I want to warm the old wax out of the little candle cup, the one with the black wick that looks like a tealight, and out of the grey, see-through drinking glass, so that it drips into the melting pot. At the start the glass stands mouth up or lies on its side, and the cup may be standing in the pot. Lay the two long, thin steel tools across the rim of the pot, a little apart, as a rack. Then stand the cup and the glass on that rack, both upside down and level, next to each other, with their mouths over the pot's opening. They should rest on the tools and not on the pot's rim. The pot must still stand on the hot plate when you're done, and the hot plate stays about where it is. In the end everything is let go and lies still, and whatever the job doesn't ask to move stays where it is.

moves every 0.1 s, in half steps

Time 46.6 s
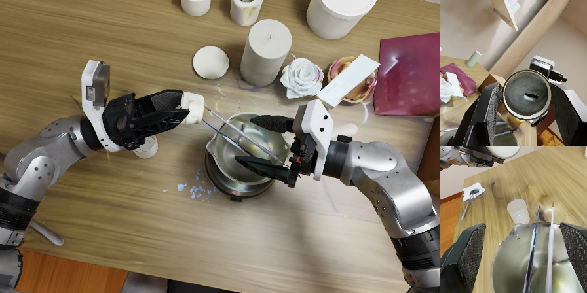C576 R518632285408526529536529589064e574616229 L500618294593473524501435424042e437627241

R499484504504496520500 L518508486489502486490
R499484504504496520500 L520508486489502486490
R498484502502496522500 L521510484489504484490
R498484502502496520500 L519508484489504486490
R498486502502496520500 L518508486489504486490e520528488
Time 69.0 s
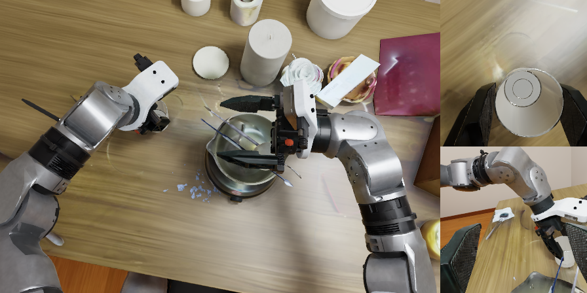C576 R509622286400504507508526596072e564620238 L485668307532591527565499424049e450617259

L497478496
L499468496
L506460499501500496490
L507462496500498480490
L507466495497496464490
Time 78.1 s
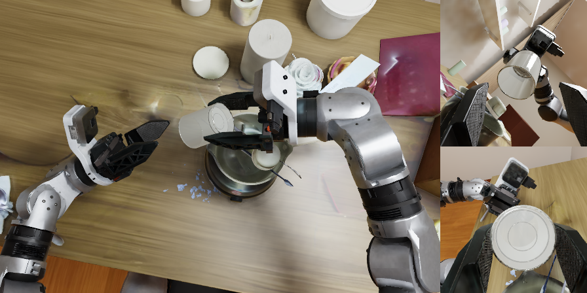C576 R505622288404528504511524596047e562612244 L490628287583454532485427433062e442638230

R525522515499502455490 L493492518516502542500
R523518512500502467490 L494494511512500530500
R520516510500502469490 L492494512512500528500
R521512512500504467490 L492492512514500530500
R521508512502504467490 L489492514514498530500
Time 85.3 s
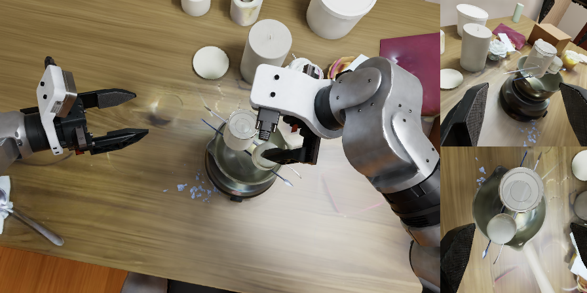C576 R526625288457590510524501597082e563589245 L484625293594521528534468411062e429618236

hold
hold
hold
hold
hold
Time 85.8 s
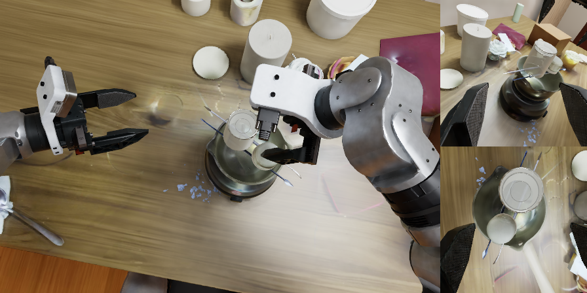C576 R526625288457590510524501597082e563589245 L484625293594521528534468411062e429618236

hold
hold
hold
hold
hold
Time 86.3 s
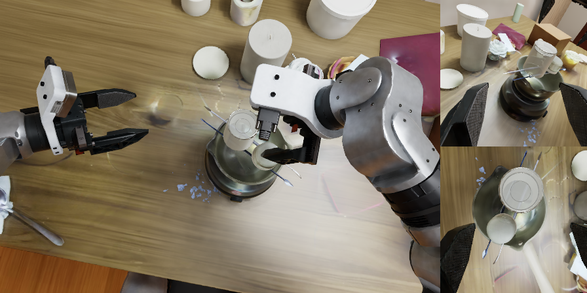C576 R526625288457590510524501597082e563589245 L484625293594521528534468411062e429618236

done
